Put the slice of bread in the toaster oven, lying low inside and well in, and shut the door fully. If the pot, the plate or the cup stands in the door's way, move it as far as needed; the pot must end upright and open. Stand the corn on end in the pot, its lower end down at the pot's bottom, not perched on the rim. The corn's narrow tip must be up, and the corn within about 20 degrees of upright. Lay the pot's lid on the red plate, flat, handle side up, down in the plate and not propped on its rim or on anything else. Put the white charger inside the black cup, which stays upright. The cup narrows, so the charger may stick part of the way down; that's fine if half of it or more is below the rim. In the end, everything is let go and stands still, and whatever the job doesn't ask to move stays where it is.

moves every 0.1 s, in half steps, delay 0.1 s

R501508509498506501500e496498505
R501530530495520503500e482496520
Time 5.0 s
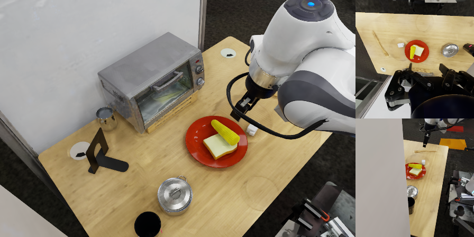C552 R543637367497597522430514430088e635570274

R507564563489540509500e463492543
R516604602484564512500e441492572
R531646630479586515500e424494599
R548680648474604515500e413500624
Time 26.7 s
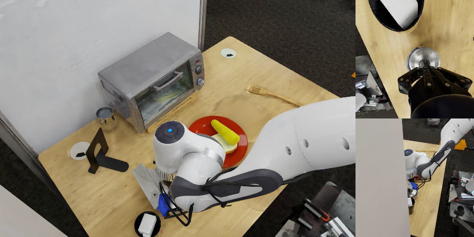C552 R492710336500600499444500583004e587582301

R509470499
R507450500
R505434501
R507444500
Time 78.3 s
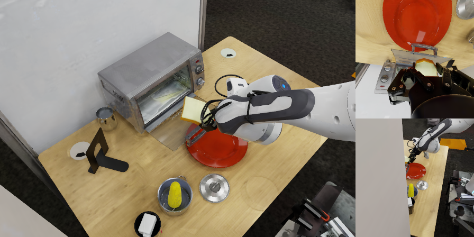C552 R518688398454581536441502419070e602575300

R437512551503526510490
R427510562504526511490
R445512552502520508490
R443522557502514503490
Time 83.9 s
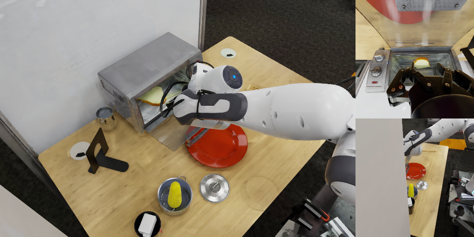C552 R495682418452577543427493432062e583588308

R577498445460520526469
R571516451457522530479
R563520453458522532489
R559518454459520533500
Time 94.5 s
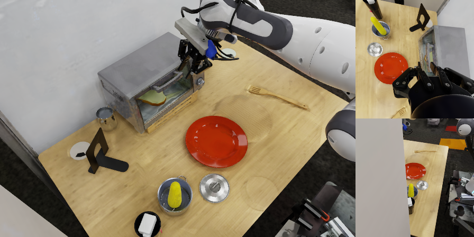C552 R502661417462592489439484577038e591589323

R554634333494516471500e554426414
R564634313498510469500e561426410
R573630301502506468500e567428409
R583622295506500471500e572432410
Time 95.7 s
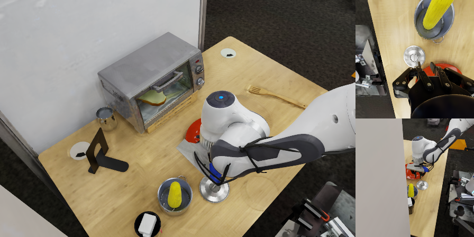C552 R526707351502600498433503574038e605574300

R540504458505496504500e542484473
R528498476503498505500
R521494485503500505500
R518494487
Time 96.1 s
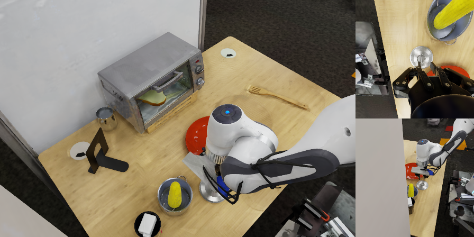C552 R528708348502600499433503574038e608573298

R516496488
R516496488
R516496488
R513496490
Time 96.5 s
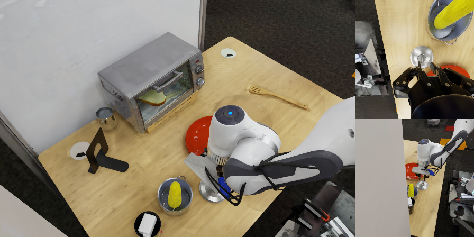C552 R529708347501600500433501574038e609572297

R506498494
R502498499
hold
R498502504
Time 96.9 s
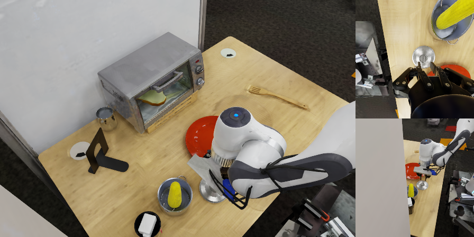C552 R530707346500600500433500574038e611572296

R498504504
R497504502
R497504502
R497504502
R497504502
R497504502
R497504502
R497502502
R495502503
R495500503
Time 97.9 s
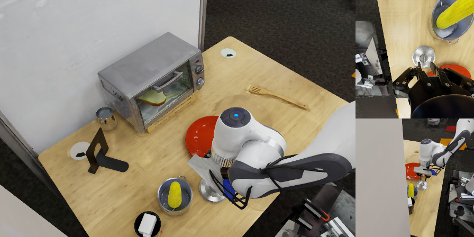C552 R531707346500600500433500574038e611572296

R495498503
R497498502
hold
hold
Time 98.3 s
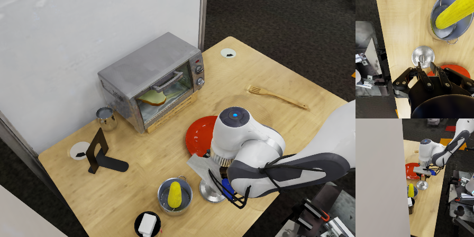C552 R530707347500600500433500574038e610572296

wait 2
R499530503500496500500
R496560505500492500500
R496556505500492500500
R498568504500492500500
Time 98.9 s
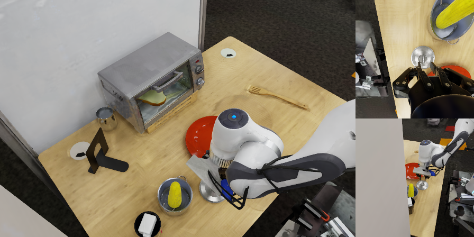C552 R530713347501600500432500573038e606573298

R498568504498492501500
R497560502498492501500
R498554501498494501500
R497534502499494503500
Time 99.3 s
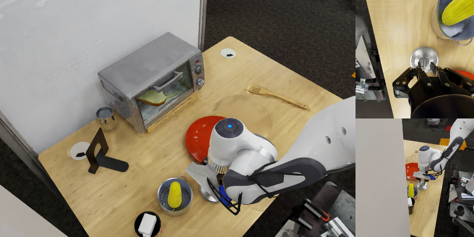C552 R530721347501600500431501573038e601575301

R496518500499496503500
R496504500498496504462
R496498500498496504462
R496498498498496504464
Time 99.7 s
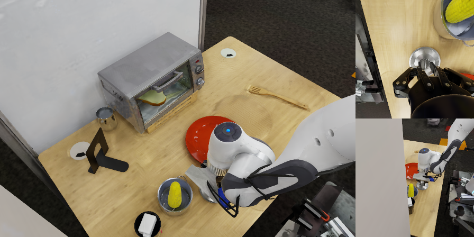C552 R530723348501600501431500572026e599577302

R498498497497496502474
R499498498497496502484
R501498497498498501494
R502468499
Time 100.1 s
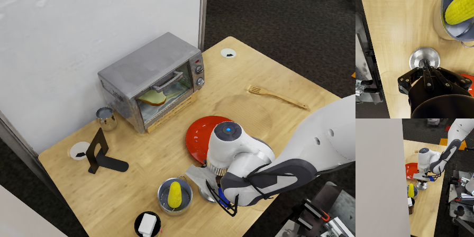C552 R529723348500600500430500571004e600576302

R502438499
R502394499
R505360497
R510382497
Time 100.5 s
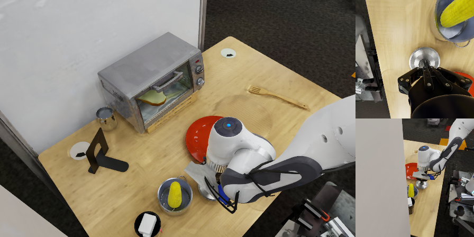C552 R527712348499600499430500571004e604574299

R516418495
R519460496
R521488497
R521500497
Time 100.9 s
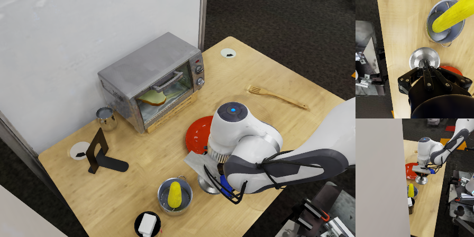C552 R527705348498600499430499571004e610572296

R520500498
R516498500
R513496502
R508494502
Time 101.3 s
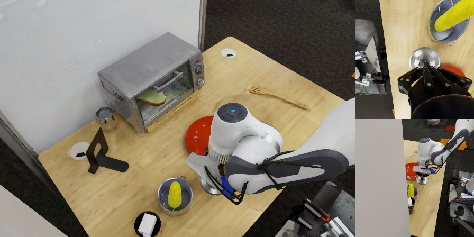C552 R529705347500600499429501570004e611572296

R505494501
R502494499
hold
hold
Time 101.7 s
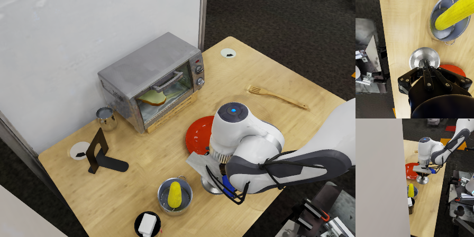C552 R529704348501600500430501571004e611572296

hold
R503506528
R506510557
R508514584
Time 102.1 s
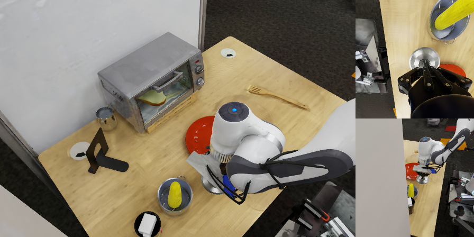C552 R530704349501600500431500572004e611572296

R506516604500500500496
R499520608
R493524609
R490528608
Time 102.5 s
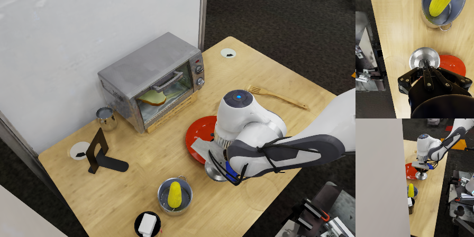C552 R534705363500600501432500574004e609573300

R489528607
R489528607496496500496
R489528607
R488528605496498500496
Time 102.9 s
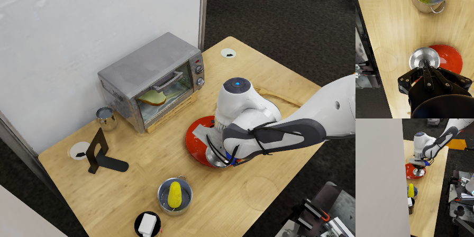C552 R536707379501600502433499574004e604576306

R488530605
R488534605
R486534594495498503496
R483548577495496503496
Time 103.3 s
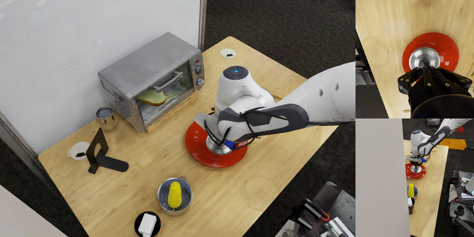C552 R538709392501600502434499575004e600580312

R479560559495496503496
R478564537496496500496
R477564523497496502496
R476560519498496504496
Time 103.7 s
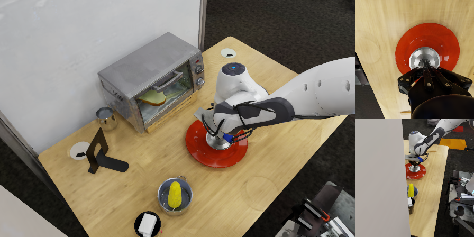C552 R538715396502600500434502575004e596583317

R477556516499494505496
R477544516499494505496
R476534514499494505496
R476524514499496505496
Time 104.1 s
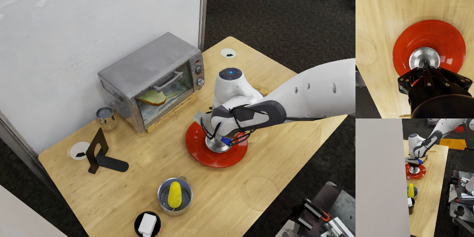C552 R538719396503600500434502575004e594585318

R476520514500496507496
R478518513500496507531
R479520512500496504531
R483518510500496504530
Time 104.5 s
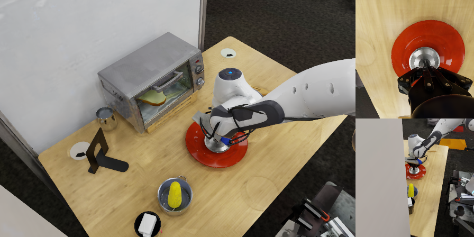C552 R536719397501600500433501574014e593586319

R489514509499498503521
R495484503499498503540
R502454499500500500540
R504414495500500500540
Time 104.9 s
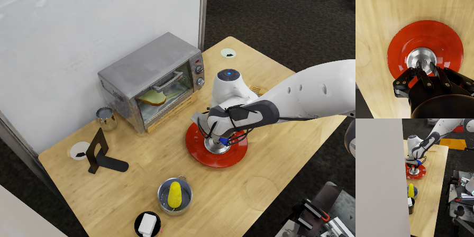C552 R534720399500600500432500574042e593586320

R507384489499500498540
R514360485498500497537
R520350483500500496528
R526388485499500494519
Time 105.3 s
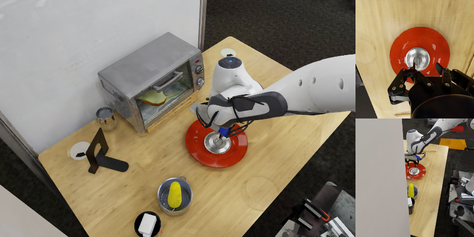C552 R532705399497600500432498573078e596583317

R528430484500502493510
R528468484500502493500
R527490486499504491500
R527496486499504491500
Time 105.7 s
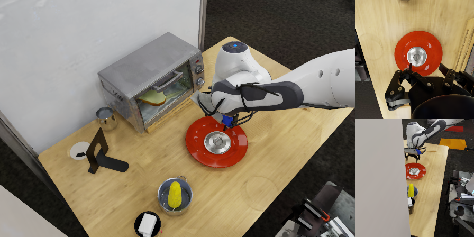C552 R532697399497600500431498573088e600580314

R527496486499504491500
R521494488500504493500
R513494487
R507492489
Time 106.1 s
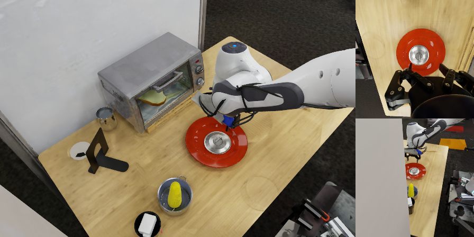C552 R535697398500600499432501573088e601579313

R504494491
R501496495
hold
hold
